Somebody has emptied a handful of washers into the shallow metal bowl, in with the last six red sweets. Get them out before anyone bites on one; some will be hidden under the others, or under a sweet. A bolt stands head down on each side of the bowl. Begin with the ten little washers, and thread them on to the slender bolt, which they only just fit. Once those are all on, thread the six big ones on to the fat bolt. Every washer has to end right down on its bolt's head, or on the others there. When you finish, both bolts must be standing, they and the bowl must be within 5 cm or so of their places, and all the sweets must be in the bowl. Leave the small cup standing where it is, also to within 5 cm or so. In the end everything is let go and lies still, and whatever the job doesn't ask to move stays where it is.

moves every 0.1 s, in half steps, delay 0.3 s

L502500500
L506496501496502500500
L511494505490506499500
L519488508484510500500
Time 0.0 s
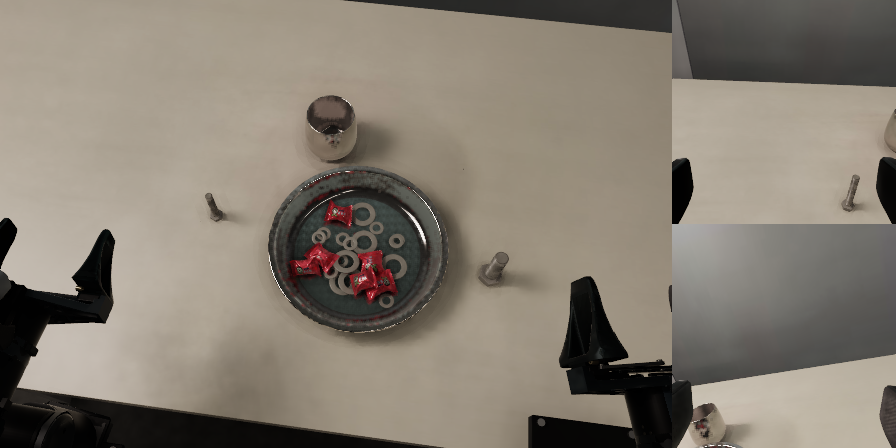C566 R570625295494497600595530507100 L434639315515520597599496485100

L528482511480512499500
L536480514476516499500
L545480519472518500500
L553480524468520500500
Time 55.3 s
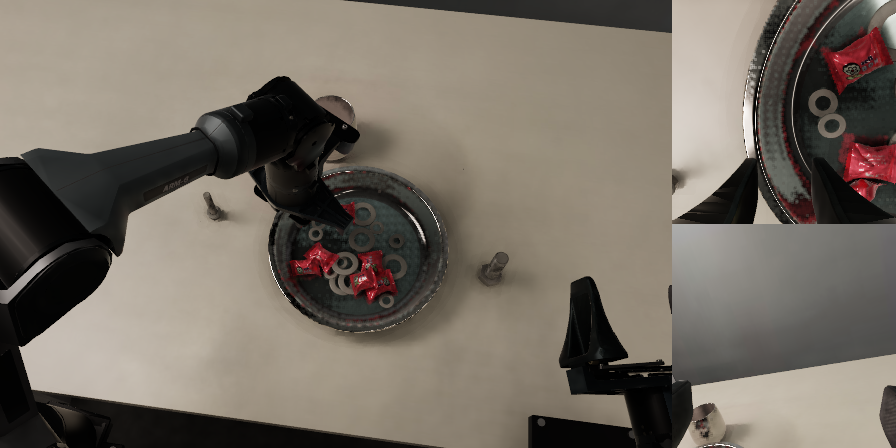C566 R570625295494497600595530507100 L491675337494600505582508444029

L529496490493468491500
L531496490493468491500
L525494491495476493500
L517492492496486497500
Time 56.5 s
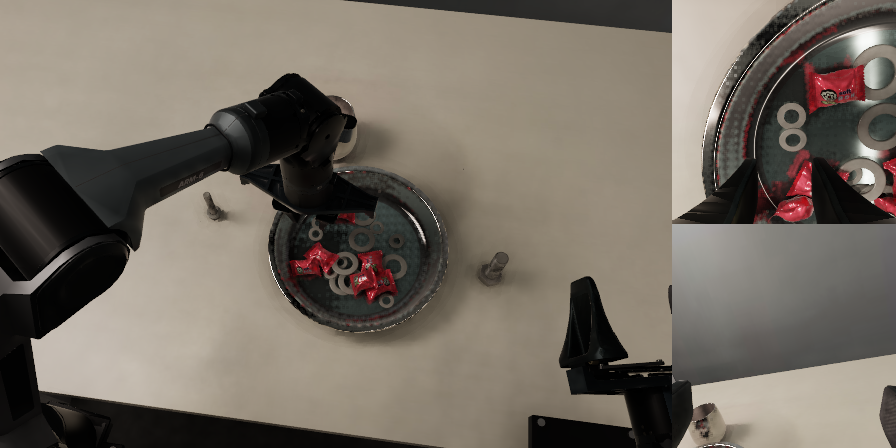C566 R570625295494497600595530507100 L497676335499600500596501472029

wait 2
L500508500
L502518502
L502528502
L502538500
L500544498
L498546498
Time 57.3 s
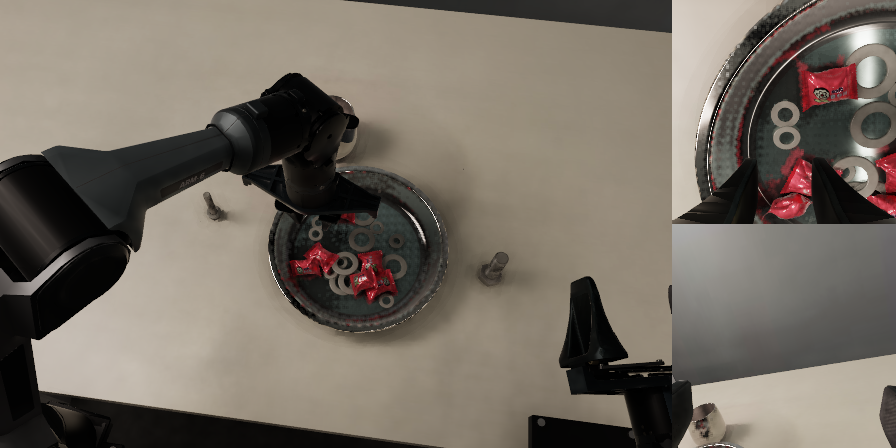C566 R570625295494497600595530507100 L498676335500600500596500472029

L498546498
L498546498
L498540498
L498532498
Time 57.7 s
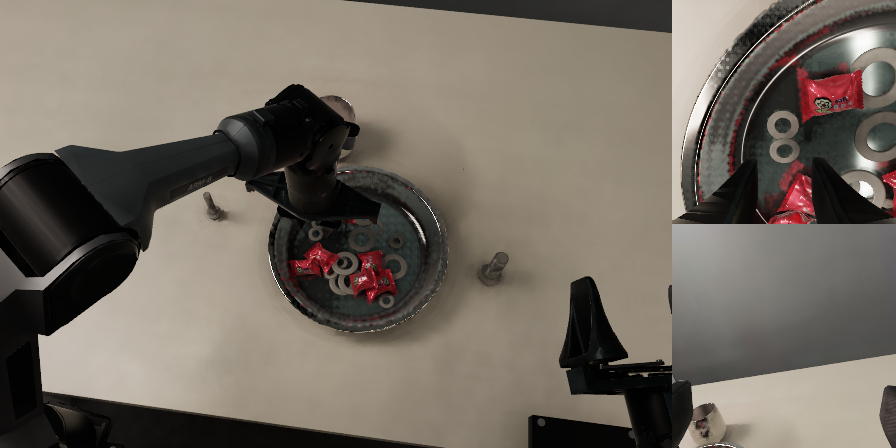C566 R570625295494497600595530507100 L498680335500600500596500472029

L498526498
L498524498
L498522498
L498520498
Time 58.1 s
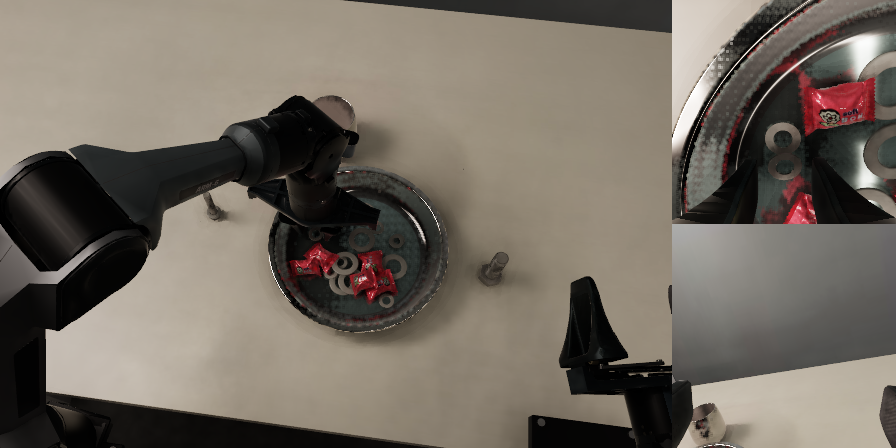C566 R570625295494497600595530507100 L498684335500600500596500472029

L498518496
L498516496
L496516497
L496516497
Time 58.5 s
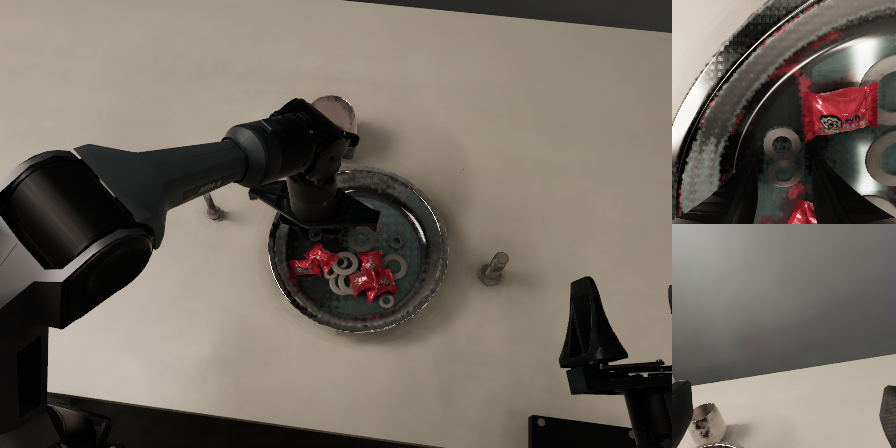C566 R570625295494497600595530507100 L498686335500600500596500472029

L496512499498500502483
L498510498498500502483
L498508498498500502491
L498508498498500502495
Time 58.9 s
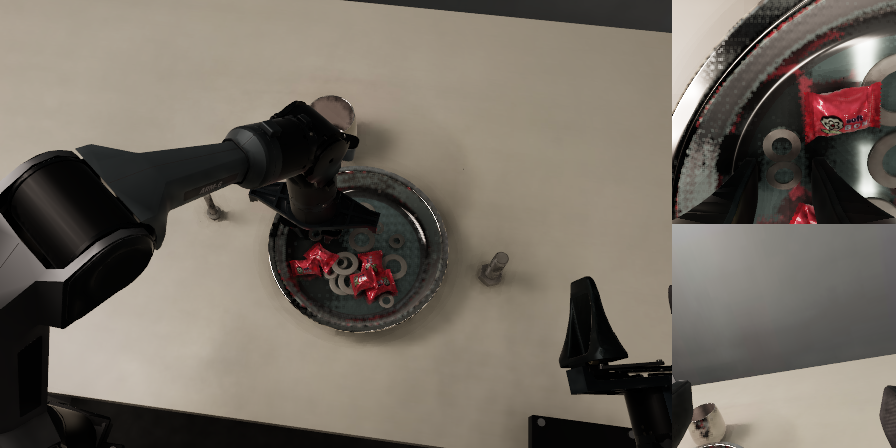C566 R570625295494497600595530507100 L498686335500600500596500472025

L498508498498500502495
L498508498498500502495
L498508498498500502505
L498508498
L498500498
L498492498
L498474498
L498456498
L498458500
L502462502
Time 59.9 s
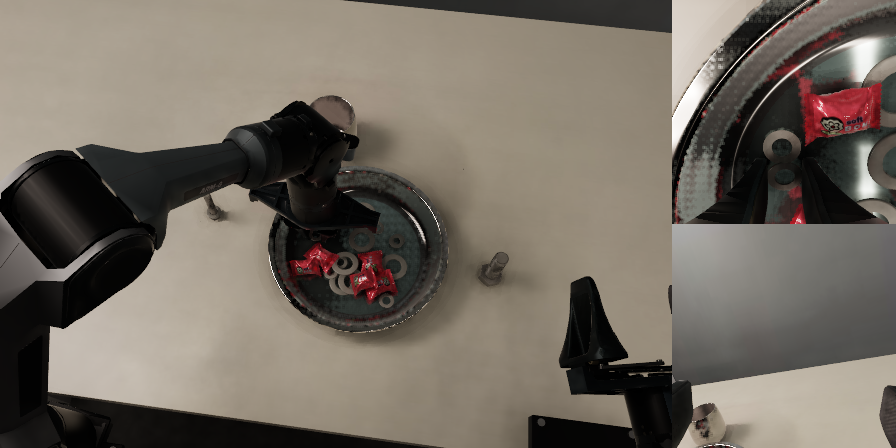C566 R570625295494497600595530507100 L498686335500600500596500472018

L505468505
L505470507505500495500
L505470507505500495500
L507472507505500495500
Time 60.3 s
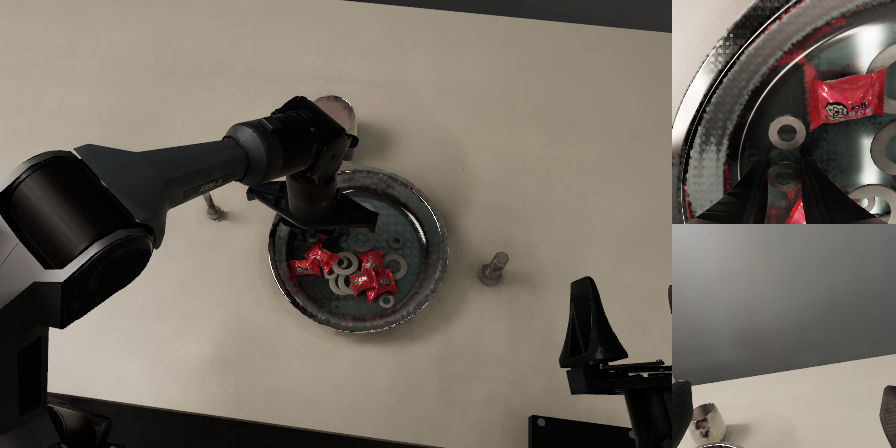C566 R570625295494497600595530507100 L497685334498600497596501472018

L505478505
L502488504
L500494502
hold
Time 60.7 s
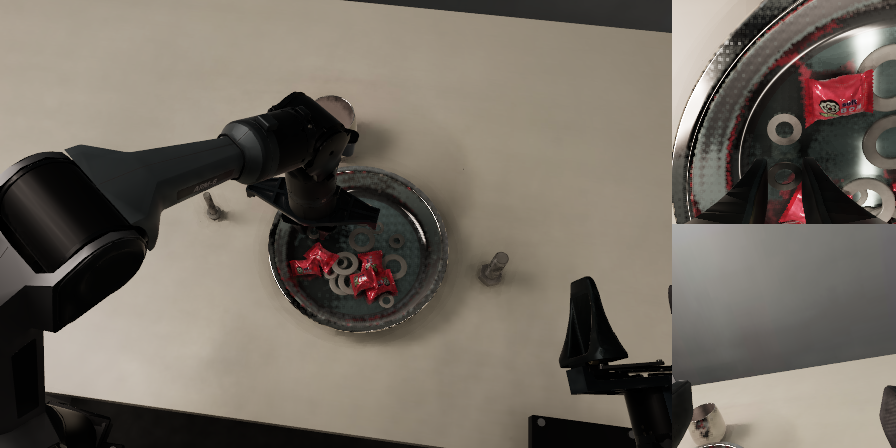C566 R570625295494497600595530507100 L498682335499600499596500472018

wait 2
L500490500502514504500
L498480500503530506500
L498472500503542508500
L496470500503548510500
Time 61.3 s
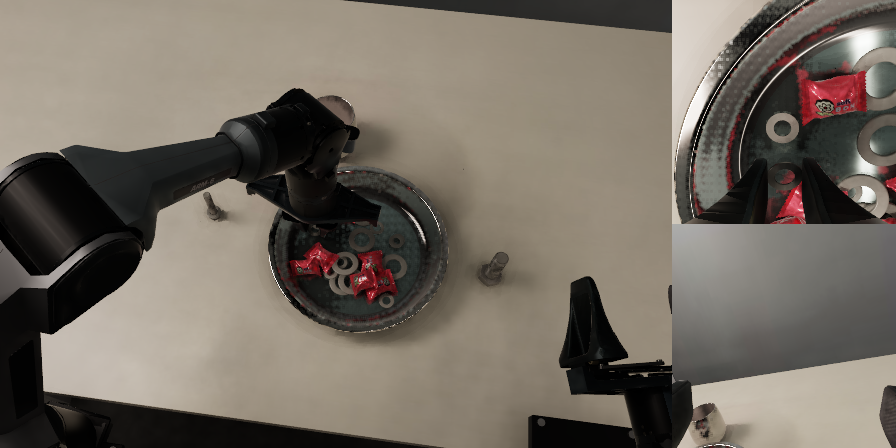C566 R570625295494497600595530507100 L498681335500600499596500472018

L492472501503550512500
L488474500503550512500
L482476500503550512500
L480478502503550512500
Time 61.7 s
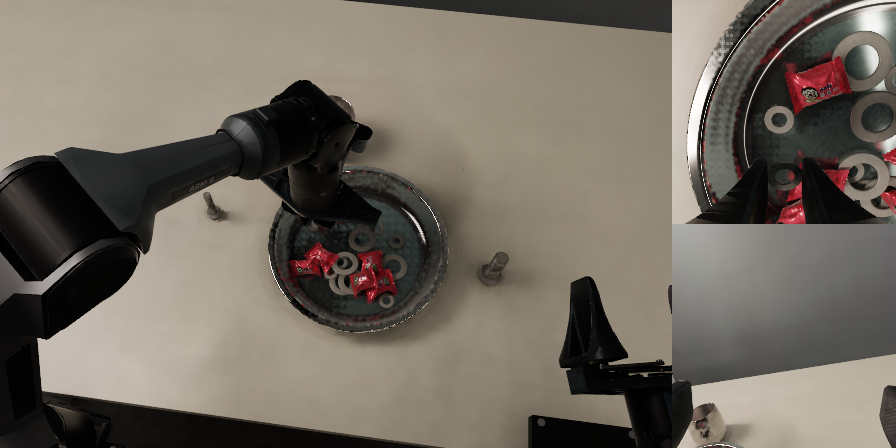C566 R570625295494497600595530507100 L498677335497600501589503454018

L476482503503550512500
L474486503502550514500
L470490502500550514500
L466496500498550516500
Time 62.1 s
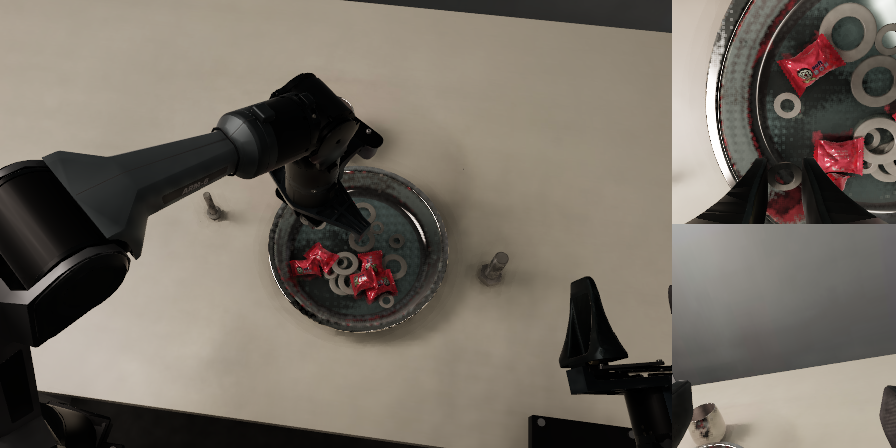C566 R570625295494497600595530507100 L496673335492600504573508433018

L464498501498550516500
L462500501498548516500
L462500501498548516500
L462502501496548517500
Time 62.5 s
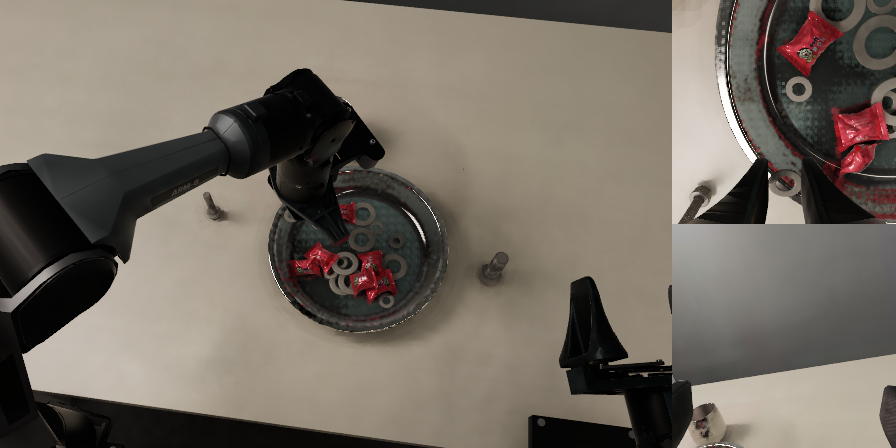C566 R570625295494497600595530507100 L493670336488599507553513416015

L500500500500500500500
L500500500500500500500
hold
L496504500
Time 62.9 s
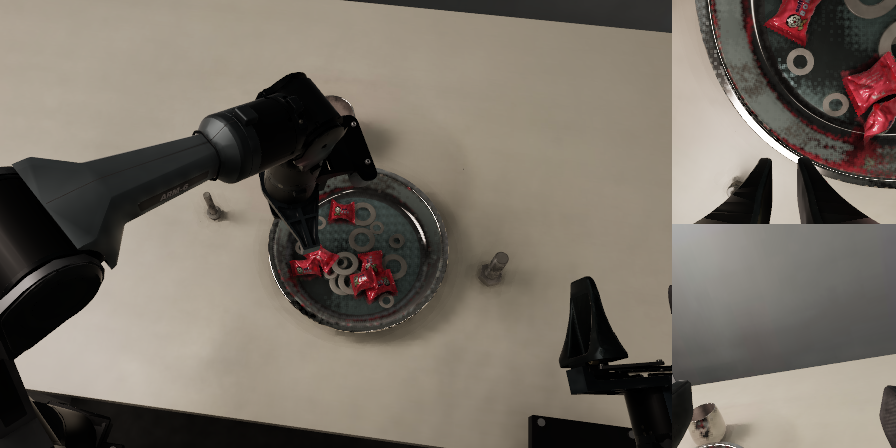C566 R570625295494497600595530507100 L489669335484598510530515406013

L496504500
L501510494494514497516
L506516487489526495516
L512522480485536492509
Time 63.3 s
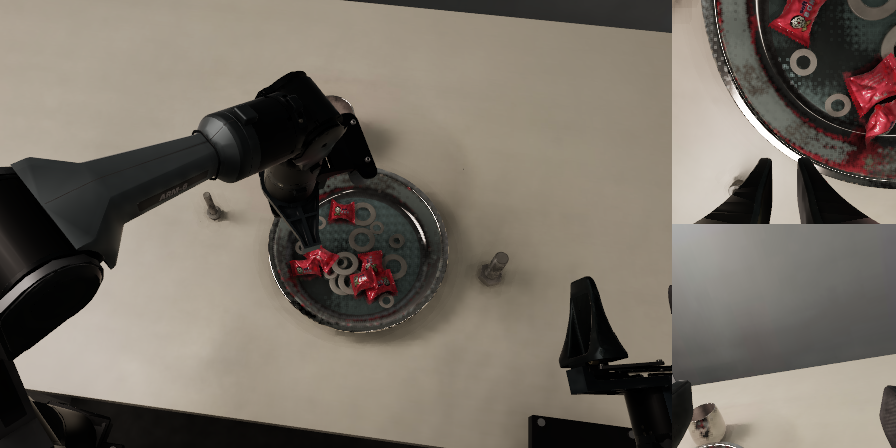C566 R570625295494497600595530507100 L489669336484598511532515406013

L516524480485538490500
L516524480486536488500
L512522484488532487500
L510520487491528489500
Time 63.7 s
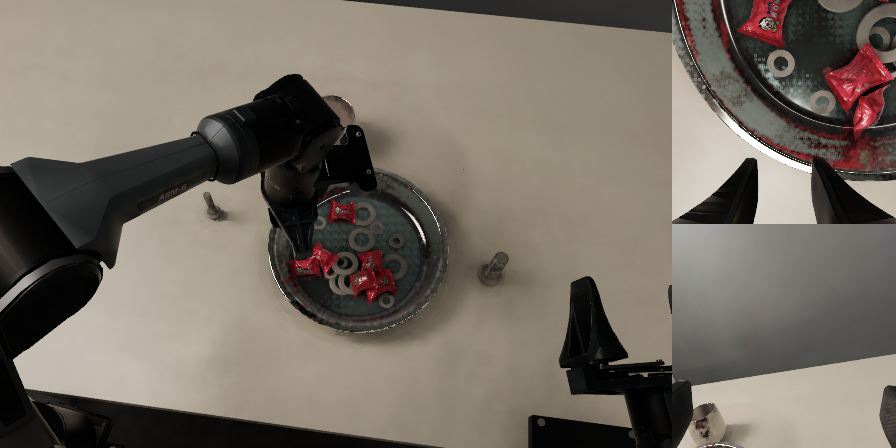C566 R570625295494497600595530507100 L490670333487599507518509402028

L511516489493524489500
L511516489493524491500
L511516489493522491500
L507512491495518493500
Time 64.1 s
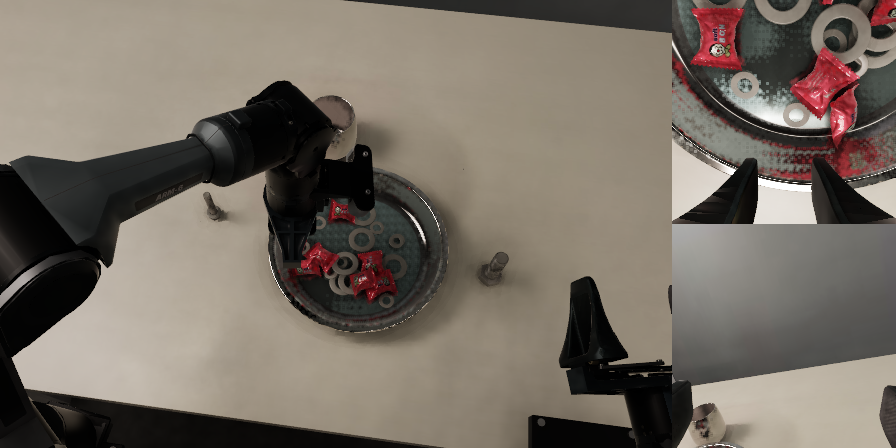C566 R570625295494497600595530507100 L492673331493600502500502400028

L503510494497510494500
L502508498
L500506500
L500504500
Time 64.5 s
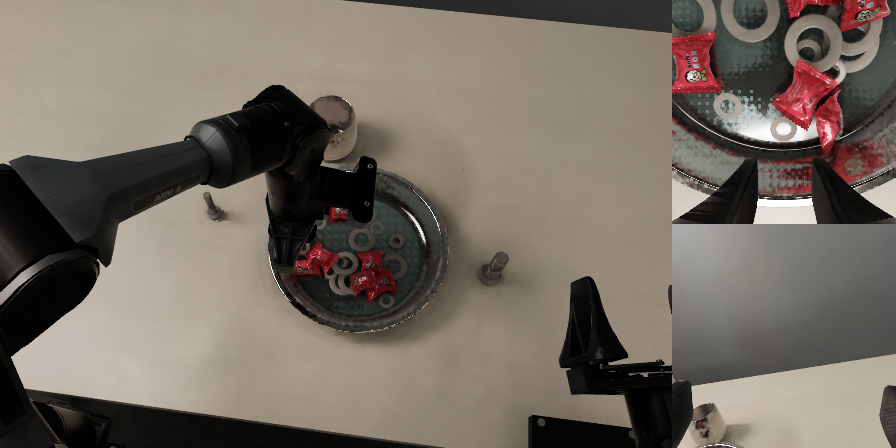C566 R570625295494497600595530507100 L493675329497600499488499401028

L500504500
hold
hold
hold
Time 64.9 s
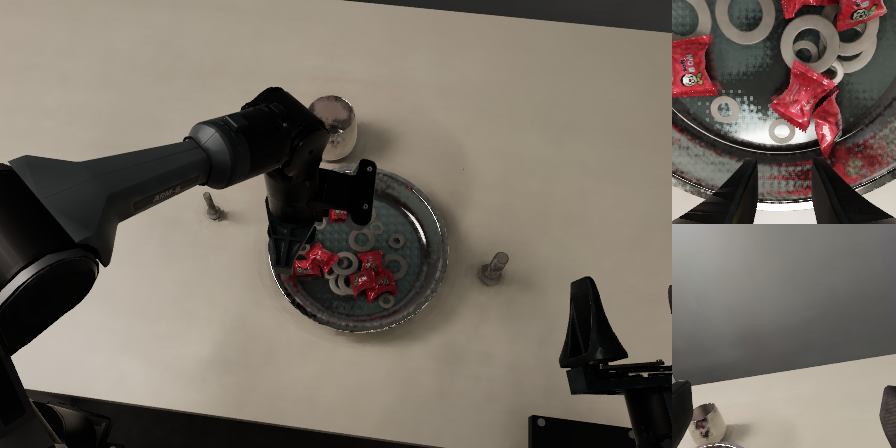C566 R570625295494497600595530507100 L493675329498600499487499401028

hold
L500506500
L502512500
L502514500
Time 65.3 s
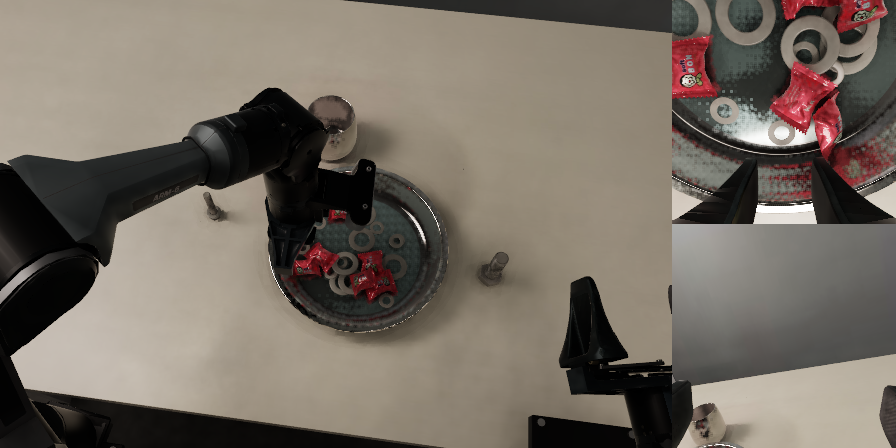C566 R570625295494497600595530507100 L493675329499600499487499401028

L502516500
L502522500
L502520500
L502524498
L502528498
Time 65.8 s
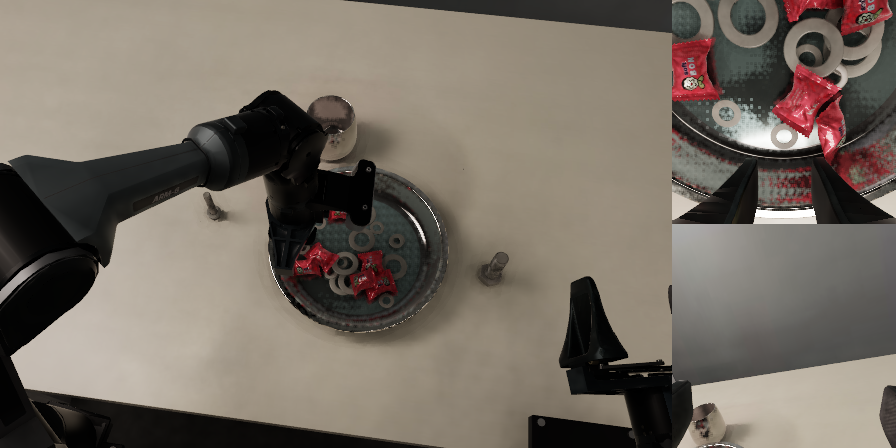C566 R570625295494497600595530507100 L493676329500600500488500401028

L500526496
L500528496
L500528496
L500526496
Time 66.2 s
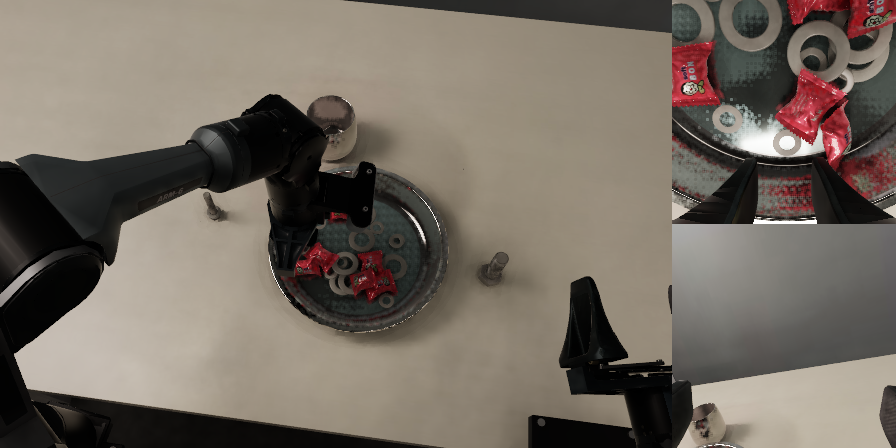C566 R570625295494497600595530507100 L494678330500600500488500401028

L500526496
L500526496
L500526496
L500526496
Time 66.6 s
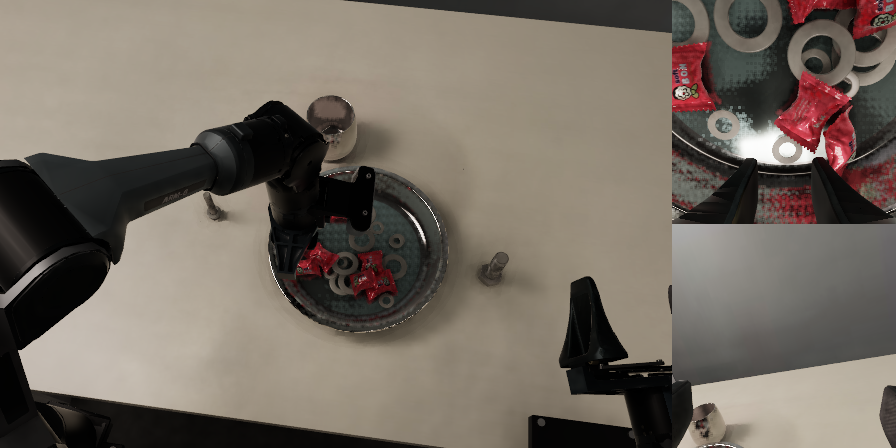C566 R570625295494497600595530507100 L494680330500600500488500401028

L500528496
L500526496
L500524496
L500524496
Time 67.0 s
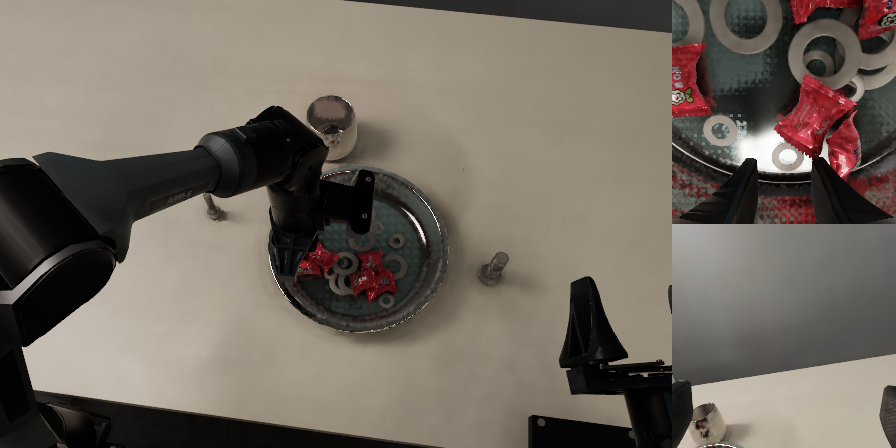C566 R570625295494497600595530507100 L494683330500600500488500401028

L499524494
L499524494
L499520494
L500518496
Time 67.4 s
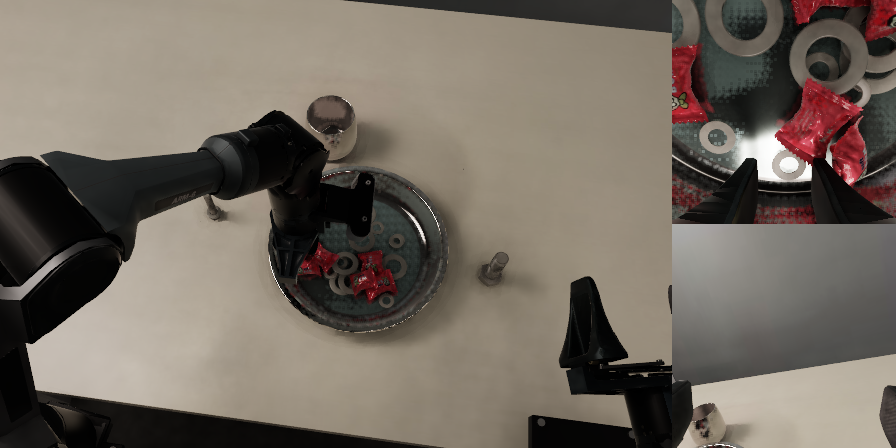C566 R570625295494497600595530507100 L494685330500600500488500401028

L500516496
L500514496
L499514494
L499512494
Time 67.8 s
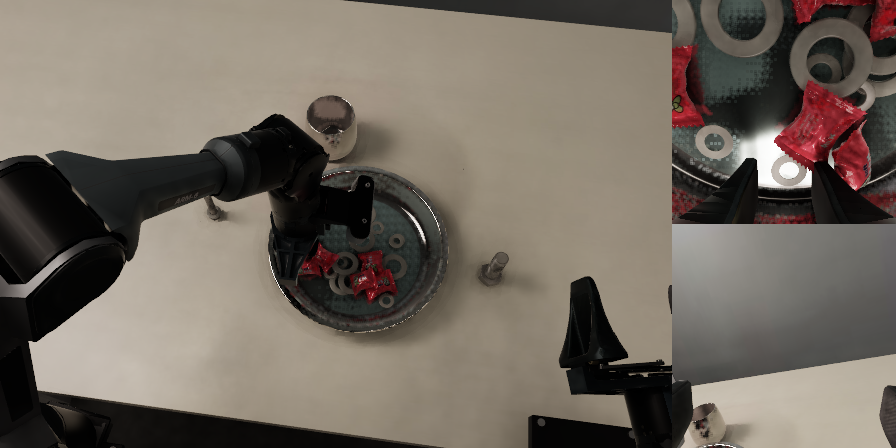C566 R570625295494497600595530507100 L494686330500600500488500401028

L498512496496500502484
L498510496496500502484
L498510496496500502491
L497510494496500502495
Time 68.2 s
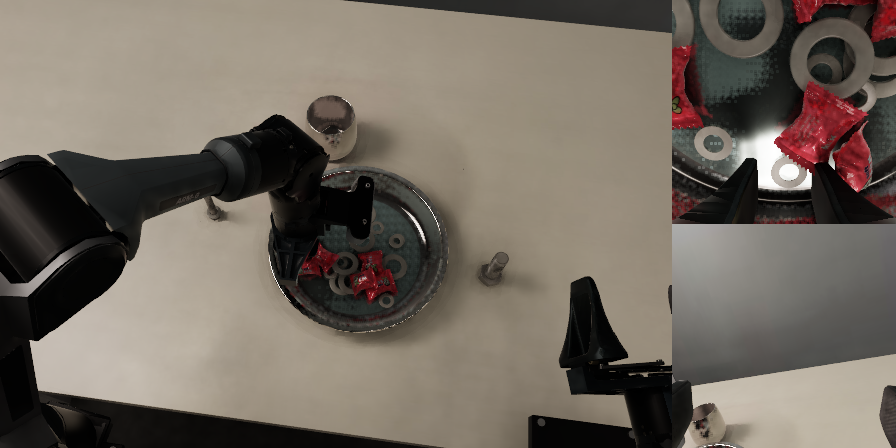C566 R570625295494497600595530507100 L494686330500600500488500401025

L498510496498500502495
L497508494496500502495
L495508495496500502505
L495510495
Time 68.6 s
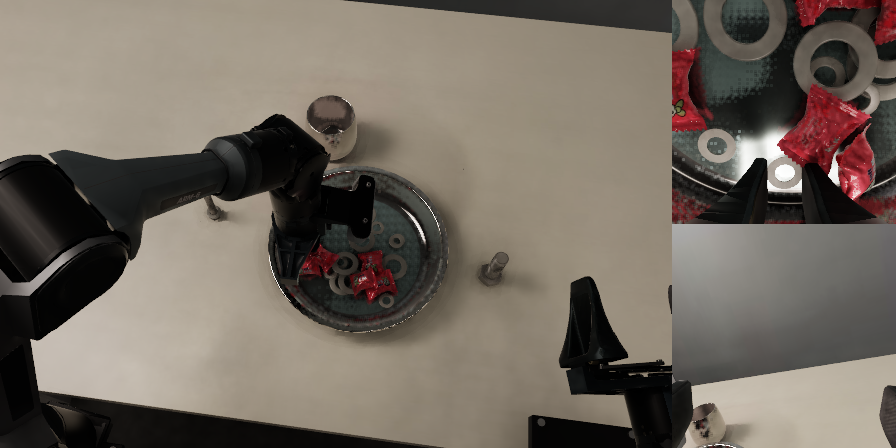C566 R570625295494497600595530507100 L494686330500600500488500401018

L496504497
L496498497
L497494494
L497488494
L497484494
L498478496
L500474500
L502468502
L504464503
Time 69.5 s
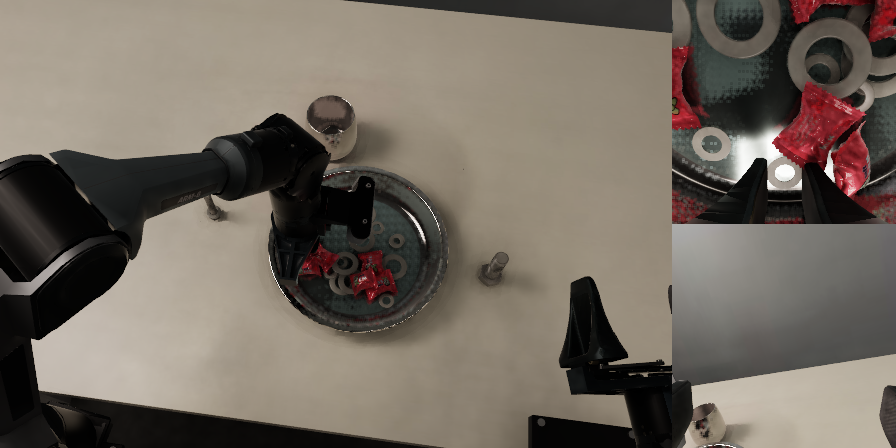C566 R570625295494497600595530507100 L493686329499600499488499401018

L505464505
L505466507503500496500
L505470507505500495500
L507472505505500495500
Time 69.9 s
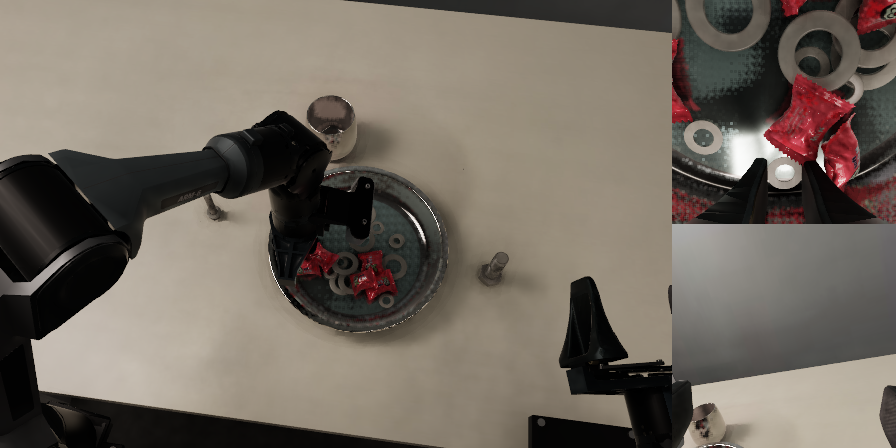C566 R570625295494497600595530507100 L493685328497600497488496401018

L507474505505500495500
L505476505
L503480506
L502488504
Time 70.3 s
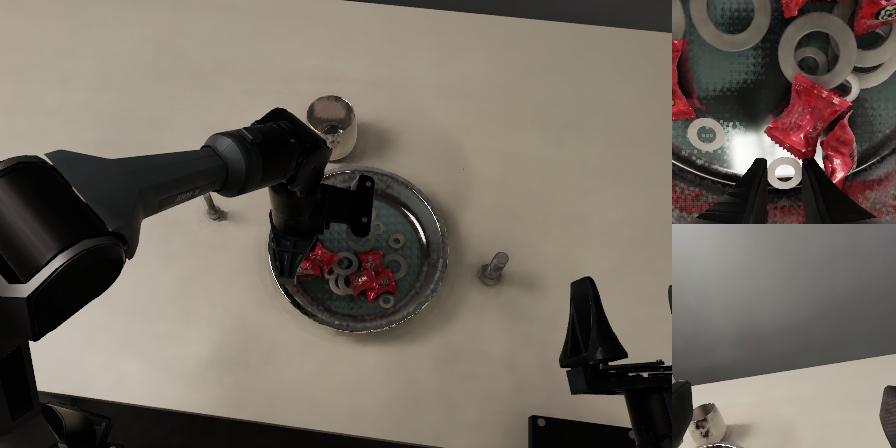C566 R570625295494497600595530507100 L493684329498600497488497401018

L502494502
hold
hold
hold
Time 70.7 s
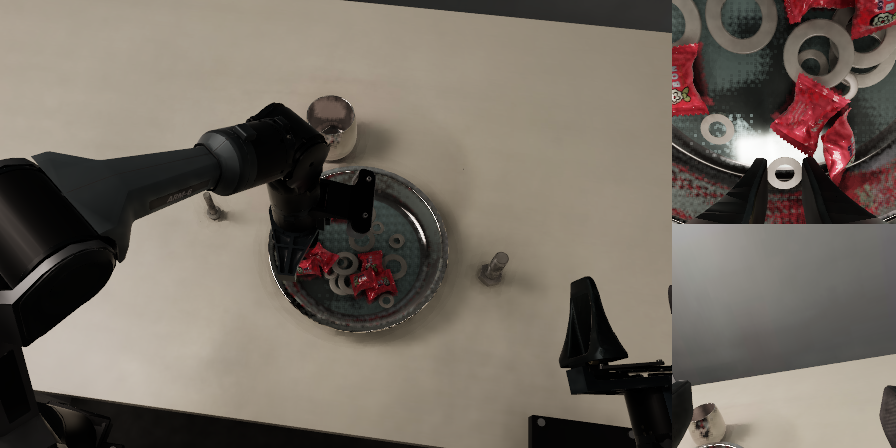C566 R570625295494497600595530507100 L494682329499600499488499401018

L494472503503512506500
L490446503507526511500
L469436510510536515500
L453442514510542517500
L434462518508544519500
L426474521508544519500
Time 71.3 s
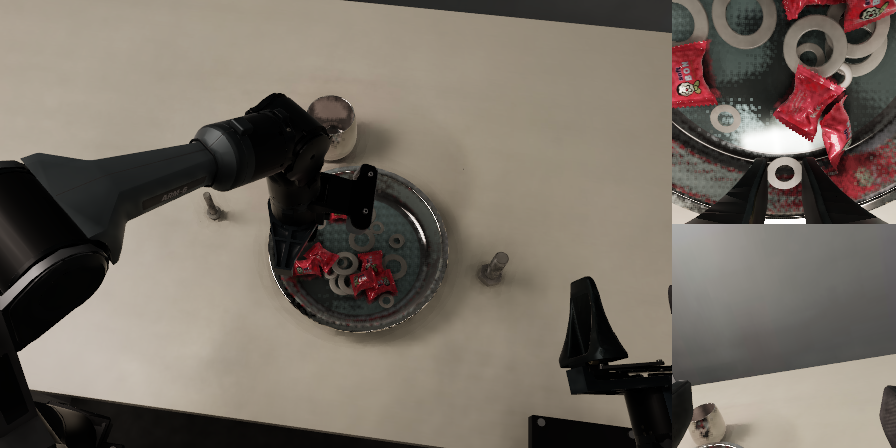C566 R570625295494497600595530507100 L492675330496600502479501402018

L416484525507542521500
L414488523505540522500
L437494514502528518500
L445496513502524516500
